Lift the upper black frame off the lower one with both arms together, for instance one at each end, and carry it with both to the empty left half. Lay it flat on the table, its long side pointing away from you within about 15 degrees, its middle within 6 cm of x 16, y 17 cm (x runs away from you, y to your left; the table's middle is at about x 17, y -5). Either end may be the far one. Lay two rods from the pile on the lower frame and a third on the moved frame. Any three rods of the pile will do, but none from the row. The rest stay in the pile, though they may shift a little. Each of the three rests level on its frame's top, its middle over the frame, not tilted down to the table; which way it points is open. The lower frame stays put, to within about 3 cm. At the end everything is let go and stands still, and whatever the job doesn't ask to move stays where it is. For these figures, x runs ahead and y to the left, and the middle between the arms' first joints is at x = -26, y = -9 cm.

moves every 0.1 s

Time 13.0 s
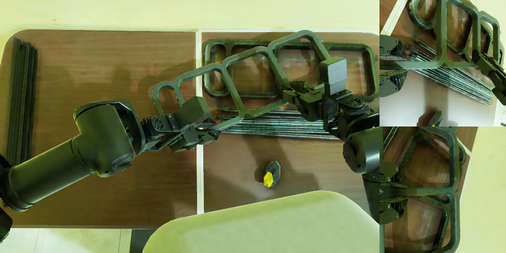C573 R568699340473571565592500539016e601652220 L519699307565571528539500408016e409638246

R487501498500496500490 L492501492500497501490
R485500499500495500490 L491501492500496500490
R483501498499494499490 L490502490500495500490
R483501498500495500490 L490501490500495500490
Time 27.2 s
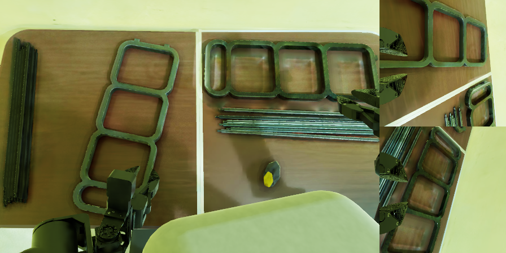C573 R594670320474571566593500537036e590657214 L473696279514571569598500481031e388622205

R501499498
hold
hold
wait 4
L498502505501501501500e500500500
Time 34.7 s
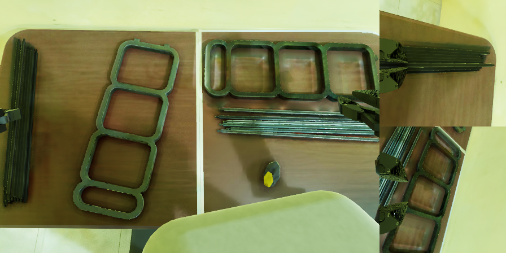C573 R594670320474571565593500537036e590657214 L379701319496587549600500509007e394632214

L500497502
L500498502
L500498501
L500499501
L505499504501501500494e500500501
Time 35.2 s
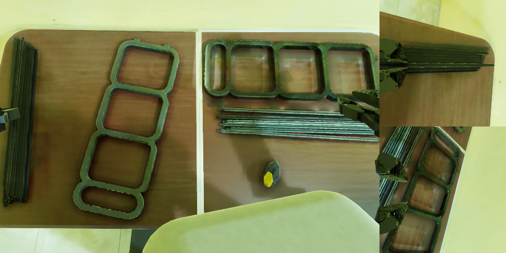C573 R594670320474571565593500537036e590657214 L379700320496587550600500509007e394632214

L517497511502504501494e499499504
L533496520503507502494e498498508
L549494527504509502494e498496513
L562495527504511501494e497495515
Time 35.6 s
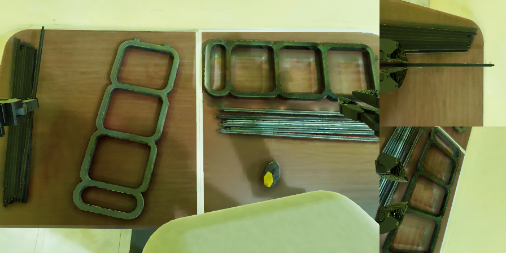C573 R594670320474571565593500537036e590657214 L394699328499584554600502499007e393631217

L571496523504512501494e497494516
L576498514503511501494e497493516
L577501503501510500494e497492516
L572504493500509499494e496492514
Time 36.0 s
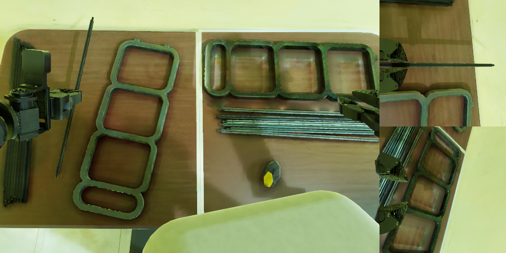C573 R594670320474571565593500537036e590657214 L424698332506582557599502486007e392628223

L563507484498507499494e496491512
L553510476496505500494e497491511
L542511473495503500494e497492510
L531510474495502500494e497493507
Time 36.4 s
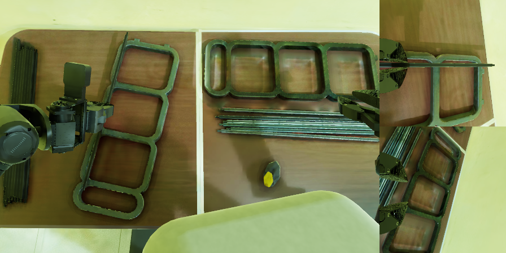C573 R594670320474571565593500537036e590657214 L444701323510585552598500481007e390625227

L521508478496501501494e498494505
L512505487497501501494e499497504
L505502494e500499502
hold
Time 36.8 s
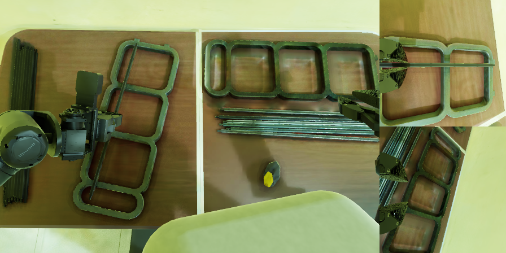C573 R594670320474571565593500537036e590657214 L448703318510587549598500480007e390623229

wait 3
L500501501
L500503500
L500504501
L500505500
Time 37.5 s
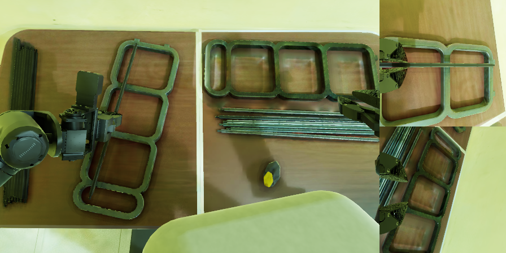C573 R594670320474571565593500537036e590657214 L448704318510587549598500480007e390624229

L501506500
L500505500
L501505500
L500505500
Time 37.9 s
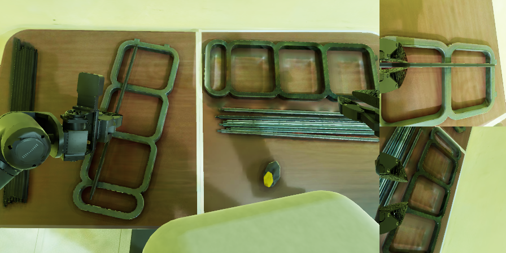C573 R594670320474571565593500537036e590657214 L448706318510587549598500480007e390624229

L500506500
L500505500
L500504500
L500502500
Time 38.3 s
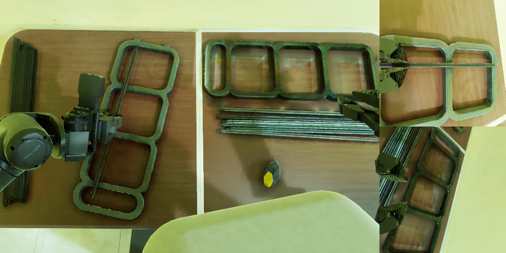C573 R594670320474571565593500537036e590657214 L448707318510587549598500480007e391625228

hold
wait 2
L500501500500500500530
L500500500500500500530
L500494500500500500524
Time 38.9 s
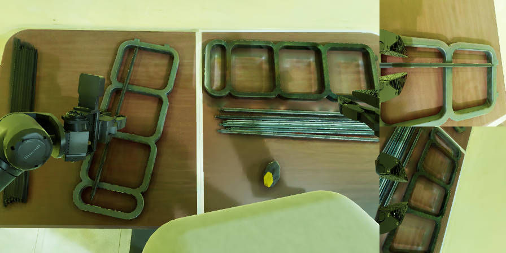C573 R594670320474571565593500537036e590657214 L448707318510587549598500480030e391625228

L500488500500500500509
L500484501
L500486501
L500493501
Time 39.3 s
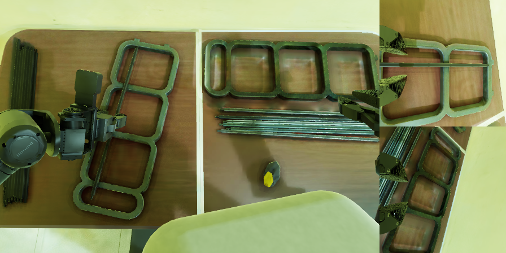C573 R594670320474571565593500537036e590657214 L448702318510587549598500480035e390623229

L500498501
hold
hold
L499500498500499500500e499500498
L495500494498498499500e498499494
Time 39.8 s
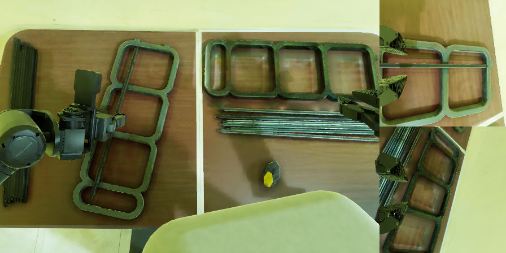C573 R594670320474571565593500537036e590657214 L447702318509587549598500481035e389623228

L490501487496498499500e497499489
L482502482495497499500e496497484
L478502476494495499500e494495479
L473500472494495500500e493493476
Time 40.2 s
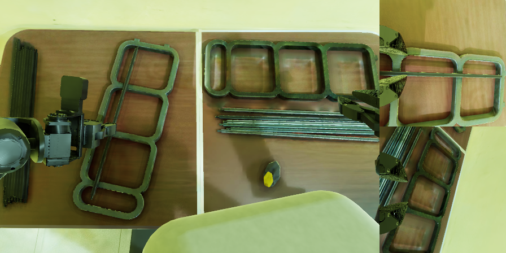C573 R594670320474571565593500537036e590657214 L440703310508590542599497486035e388621222

L471498470494496500500e493491475
L469496469493496501500e493488476
L469494469493496502500e493486478
L470493471494496502500e493484479
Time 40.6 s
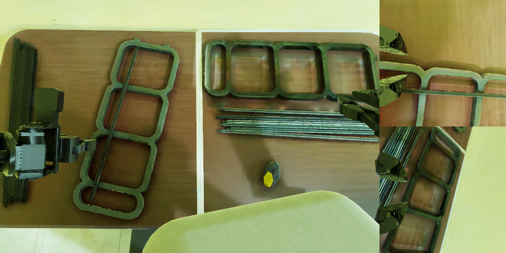C573 R594670320474571565593500537036e590657214 L430702298506594534600497492035e385617213

L473492473494497502500e494484481
L476491475495499502500e495484484
L480491480496500502500e496486487
L486492485497500502500e497489491
